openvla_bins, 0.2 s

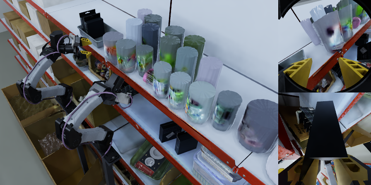R -146 20 1309, -2 7 100, -19 98 -7, 31. L -289 -259 1386, 99 -3 10, 7 90 -43, 67. Camera 1118, 0 -75 -67

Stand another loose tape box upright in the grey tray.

117 115 127 127 117 152 0 137 164 116 142 152 154 184
